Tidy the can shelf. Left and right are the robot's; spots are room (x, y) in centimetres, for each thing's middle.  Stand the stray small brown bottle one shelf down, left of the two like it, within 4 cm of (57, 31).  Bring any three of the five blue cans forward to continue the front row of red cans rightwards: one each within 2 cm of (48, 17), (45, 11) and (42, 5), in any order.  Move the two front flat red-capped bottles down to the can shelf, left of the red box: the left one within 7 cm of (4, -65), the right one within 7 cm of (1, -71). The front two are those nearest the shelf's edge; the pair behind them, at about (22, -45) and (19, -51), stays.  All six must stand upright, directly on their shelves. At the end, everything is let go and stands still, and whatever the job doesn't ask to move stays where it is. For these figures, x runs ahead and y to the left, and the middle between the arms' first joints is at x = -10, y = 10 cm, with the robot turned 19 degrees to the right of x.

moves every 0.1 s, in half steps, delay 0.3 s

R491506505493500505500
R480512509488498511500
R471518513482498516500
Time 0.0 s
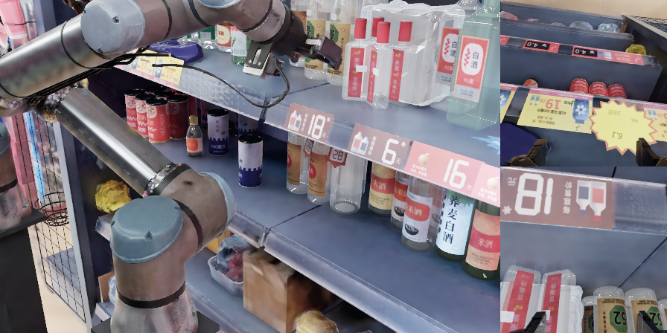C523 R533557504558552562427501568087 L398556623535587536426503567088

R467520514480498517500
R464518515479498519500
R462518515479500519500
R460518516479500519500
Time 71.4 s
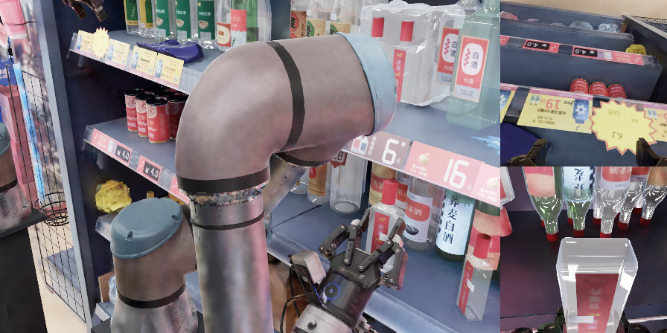C523 R554603439553437557427500568049 L398556623535587536426503567087

R532538503507504495490
R532538503507506495490
R532536503505506497490
R533534504504506498490
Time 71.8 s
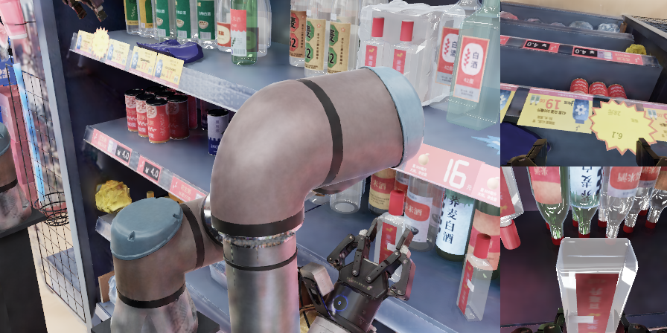C523 R557607440551433554428500569049 L398556623535587536426503567087

R535532505504506498490
R533532507
R532530506501506498490
R529528506
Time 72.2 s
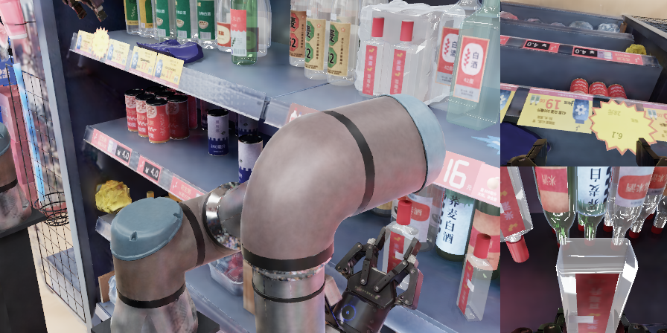C523 R561612440551431551429500571049 L398556623535587536426503567087

R527524505
R523520504
R520518504500504503490
R520516504
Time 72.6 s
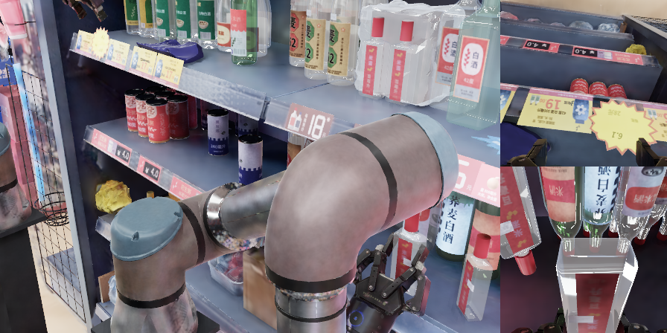C523 R565615441552431550431501572049 L398556623535587536426503567087

R517514504
R517514504499504504490
R516512503
R516512503
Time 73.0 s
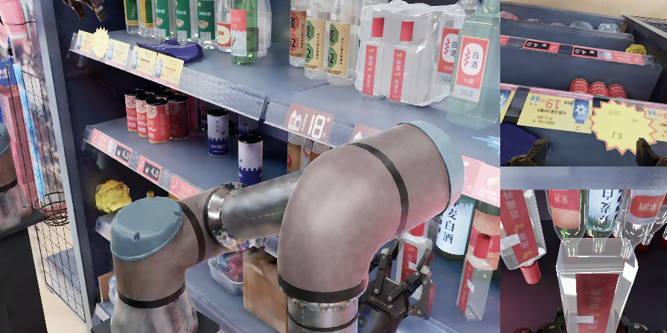C523 R567617441553431549432500573049 L398556623535587536426503567087

R513510503
R513510503499504502490
R512510502
R512508502
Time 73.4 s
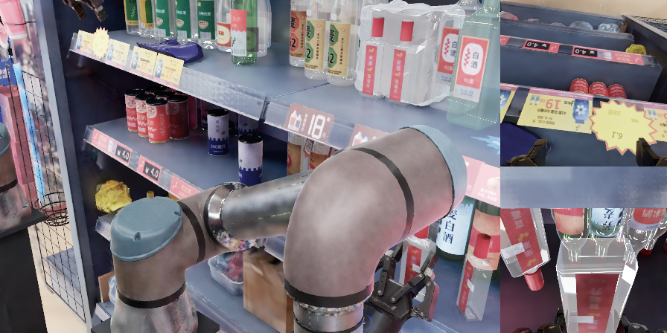C523 R569618442554432549433500574049 L398556623535587536426503567087

R509508502
R509508502
R509506502
R507506501
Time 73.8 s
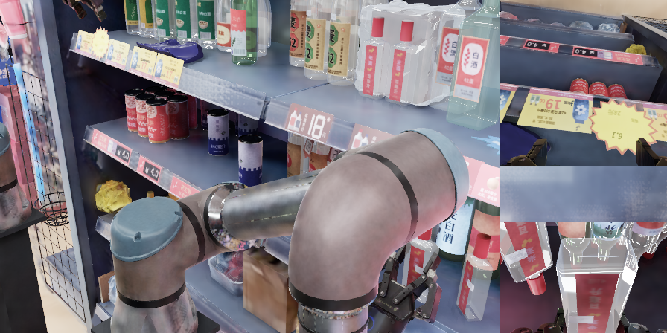C523 R570619442555432549434500575049 L398556623535587536426503567087

R507506501500502503490
R507506501
R507506501
R507506501
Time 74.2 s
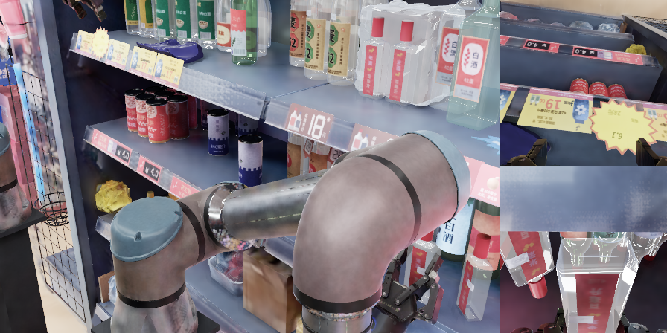C523 R571620442555432549434501575049 L398556623535587536426503567087

R507506501
R509506502499502502490
R507506501
R504506501
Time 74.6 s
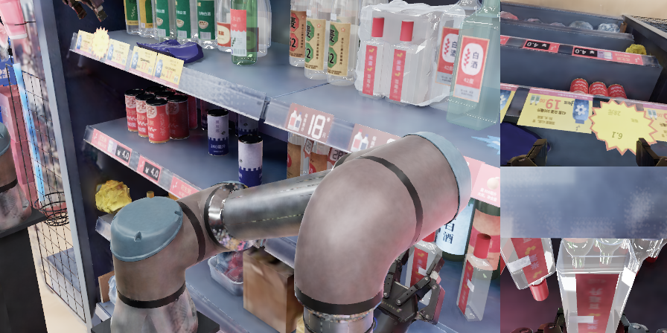C523 R572620443556433549434500575049 L398556623535587536426503567087

R503504500
hold
hold
hold
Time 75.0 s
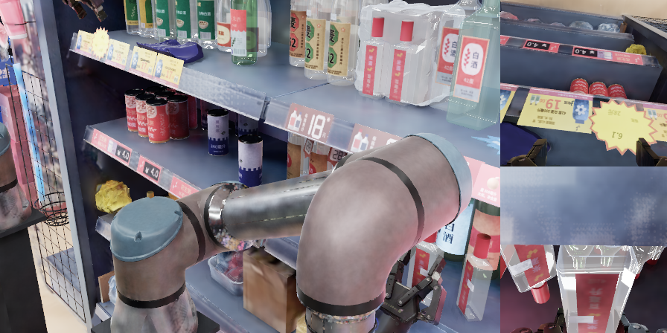C523 R573621443556433549435500576049 L398556623535587536426503567087

R502502501
R503502503
R505502504
R505502507
R505502507
R505502507
R505502507
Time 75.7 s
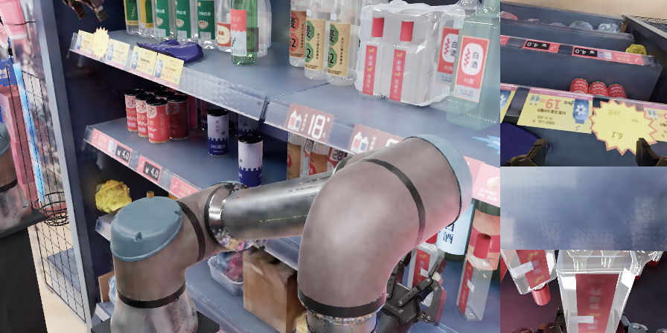C523 R573621443557433548435500576049 L398556623535587536426503567087

R505502507
R505502507
R505502507499500502490
R505500507
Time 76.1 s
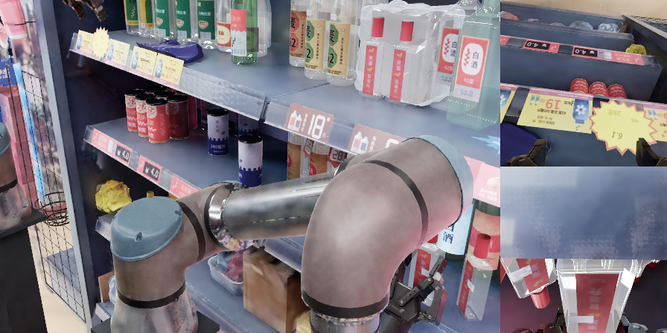C523 R574622444557433548435500576049 L398556623535587536426503567087

R505500507
R505500507
R503502505
R503502505
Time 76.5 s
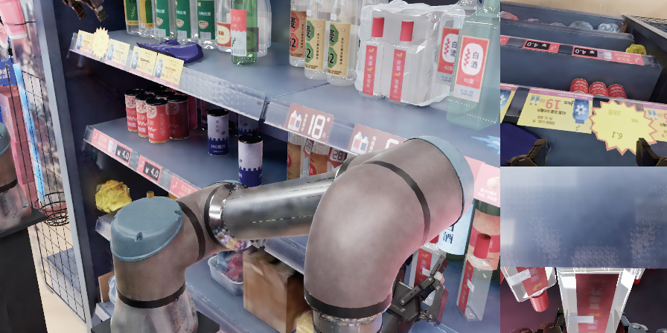C523 R575622444557434549435500576049 L398556623535587536426503567087

R503504505
R505504504
R505506504
R505506504
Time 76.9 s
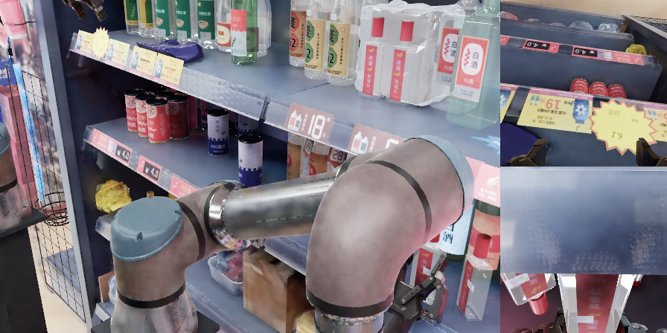C523 R575622445557434549435500576049 L398556623535587536426503567087

R505506504
R505506504
R503504505
R503504505
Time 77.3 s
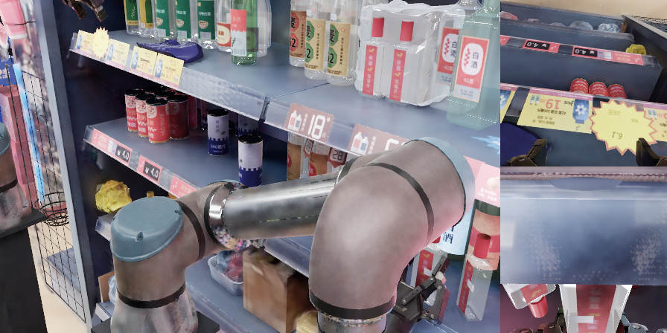C523 R576623446557434549435500576049 L398556623535587536426503567087

R502506504
R502506501
R502506501
R500506500
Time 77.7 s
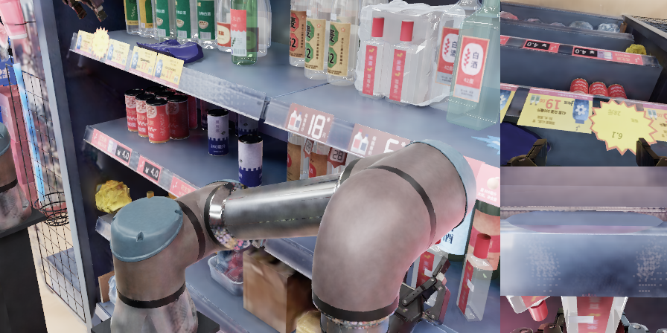C523 R576624446557434549435500576049 L398556623535587536426503567087

R500506500
hold
R500504500
R499504502
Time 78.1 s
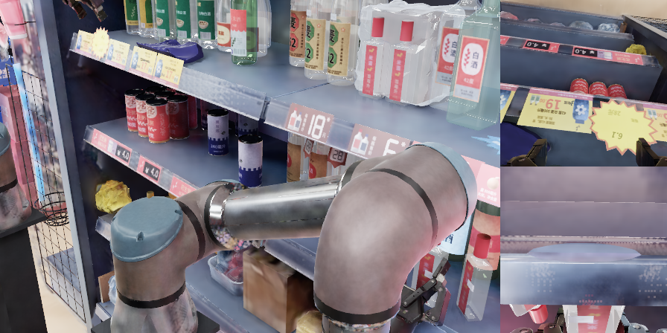C523 R576625446557434549435500576049 L398556623535587536426503567087

R499504502
R499504502
R499506502
R500506500
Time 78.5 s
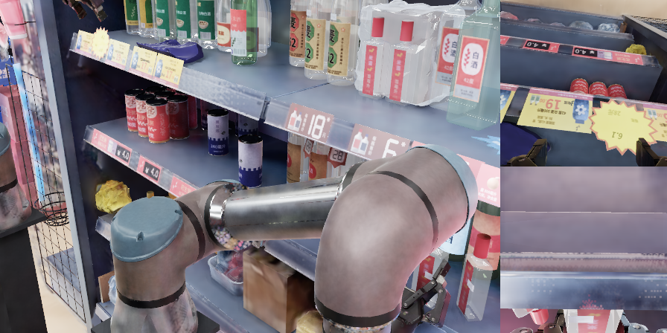C523 R577625446557434549435500576049 L398556623535587536426503567087

R500500500
hold
R500498500
R500496500
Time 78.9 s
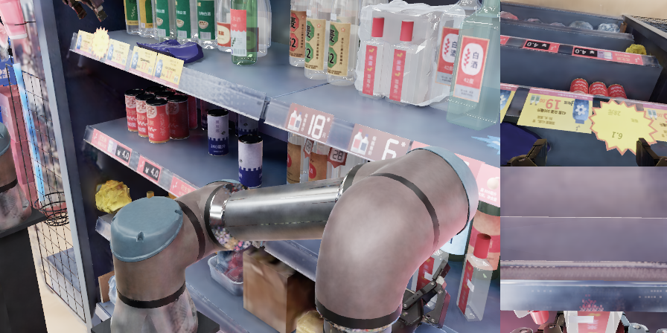C523 R576625446557434548435500576049 L398556623535587536426503567087

R500494500
R500492500
R499492502
R497492500
R498494499
R498496499
hold
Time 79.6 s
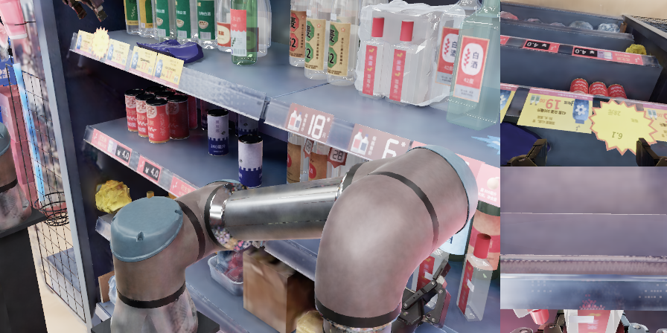C523 R576625446557434549435500576049 L398556623535587536426503567087

hold
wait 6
R502500501502500501521
R502500501502500501521
R502500501502500501521
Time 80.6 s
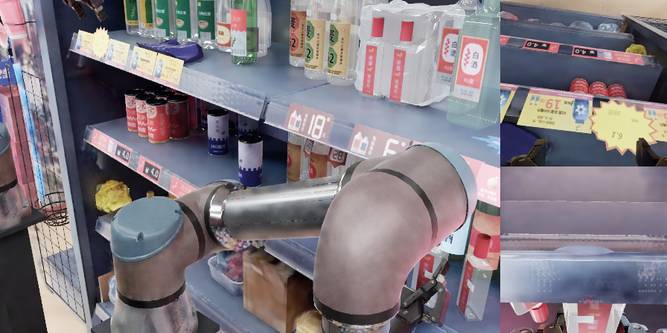C523 R576625446557434549435500576049 L398556623535587536426503567087

R500500500502500501521
R500500500500500500521
R500502500500500500507
hold
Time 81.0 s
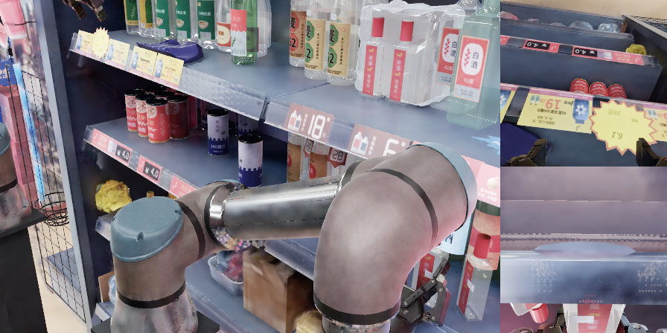C523 R576624446557434549435500576055 L398556623535587536426503567087

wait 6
R472476477497500503500
R445452454495500506500
R417428431486500517518
R400414417478500526518
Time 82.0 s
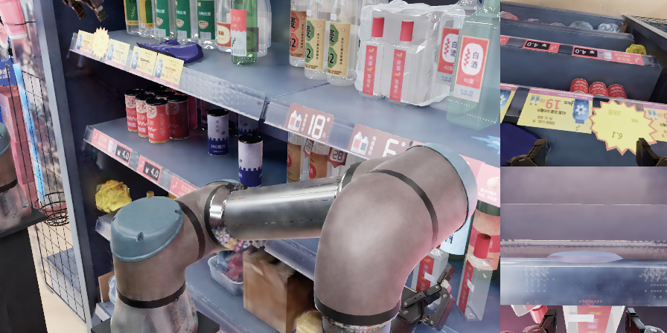C523 R576625446557434549435500576069 L398556623535587536426503567087

R420432434480500525518
R445454454483502520518
R469478474491502514511
R485490487495502506500
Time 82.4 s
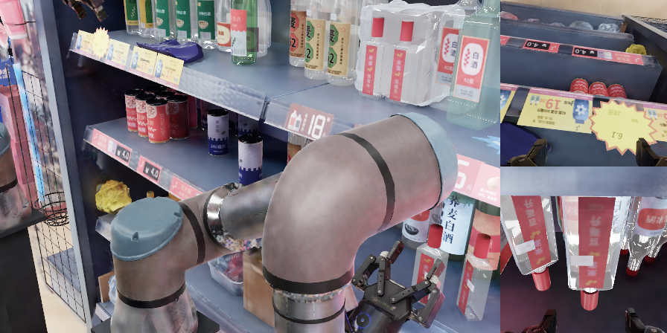C523 R568617439560439552435500576073 L398556623535587536426503567087

R494494495
R497496497
hold
hold
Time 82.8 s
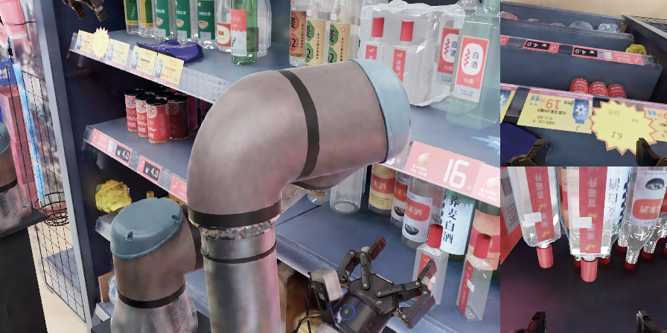C523 R563613434564446555435500576087 L398556623535587536426503567087

hold
hold
hold
L501504498
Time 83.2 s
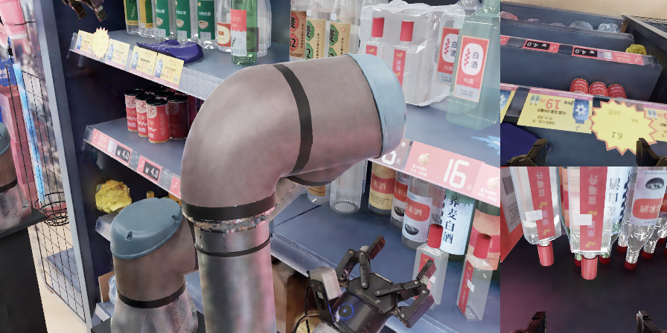C523 R562613434564446555435500576087 L398556623535587536426503567087

L508512491497500503500
L517528483493498505500
L527546468490498509500
L538566454486496514500
L546584439483496517500
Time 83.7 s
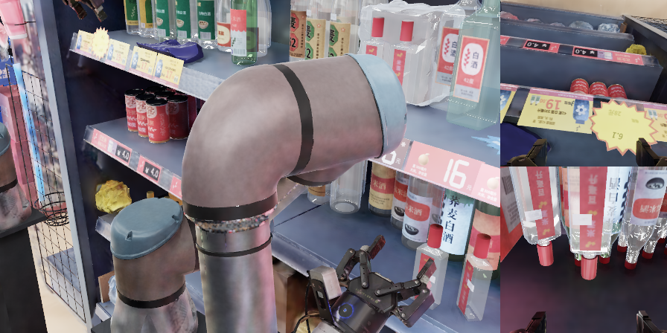C523 R562613434564446555435500576087 L398557622535587535426503567087

L550600424484494523500
L550614412484492528500
L549624400486492533500
L544630391491490536500
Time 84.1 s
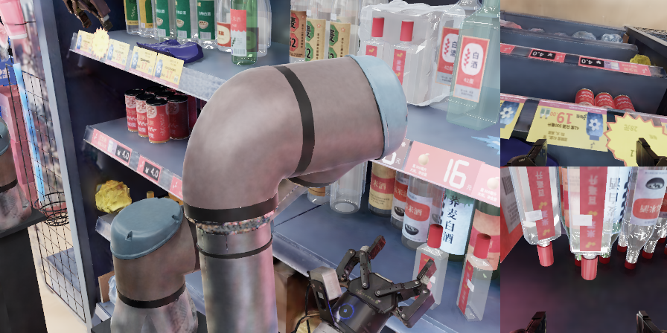C523 R562613434564446555435500576087 L402563617530590531425503566087

L538632383496490539500
L527632380505490541500
L517630379514492540500
L508624384522492539500
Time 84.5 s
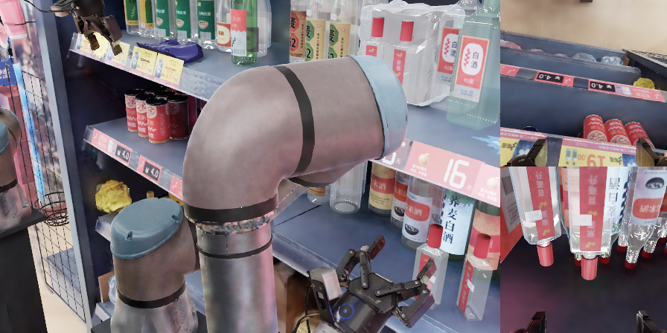C523 R562613434564446555435500576087 L408578606518595526423497563087

L500616391532494537500
L493608398540496530500
L490596409548500524500
L488584420554504516500
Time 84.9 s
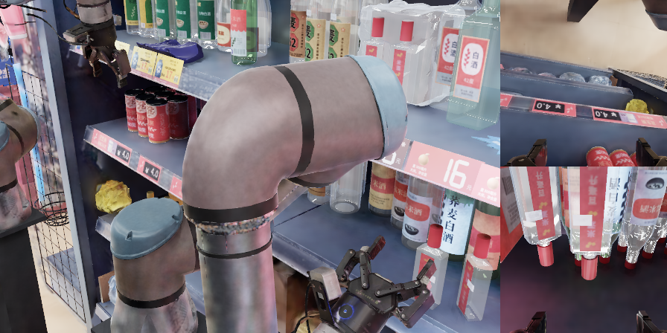C523 R562613434564446555435500576087 L411593591501596529422482560087

L491570430559508507500
L493558440562512497500
L499546448563516490500
L506534453562520481500
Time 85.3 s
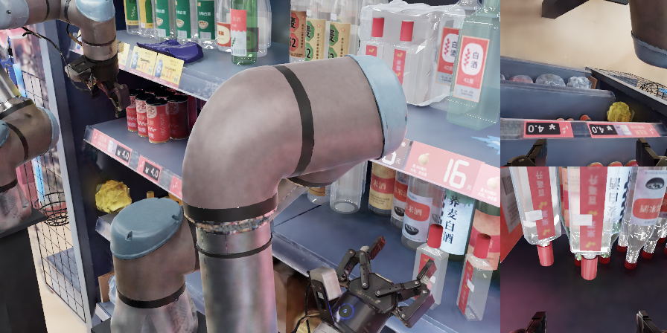C523 R562613434564446555435500576087 L410605580490588546425463554087

L512524458559524476500
L518516460554526472500
L522508461548528467500
L525502464542530465500
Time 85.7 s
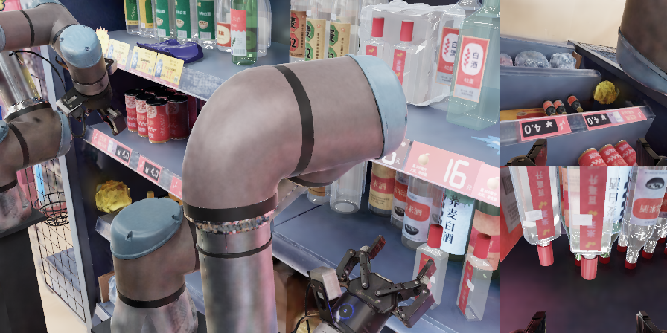C523 R562613434564446555435500576087 L410612573495574567427451547087

L527498465537528465500
L527496468530528467500
L524494471524524471500
L520494475519520477500
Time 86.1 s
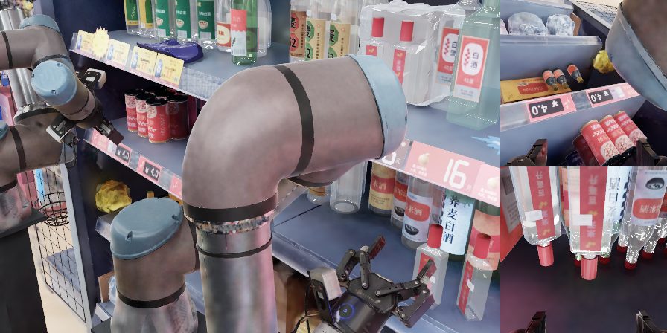C523 R562613434564446555435500576087 L412613568511558581426451545087

L515496482514514483500
L510498488509510489500
L506498492505506494500
L503500497
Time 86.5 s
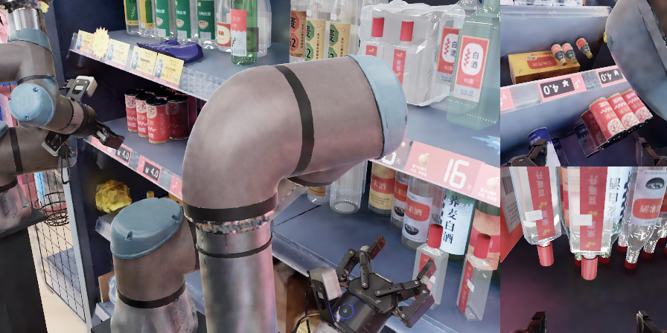C523 R562613434564446555435500576087 L415613565526546585424455548087

hold
hold
hold
hold
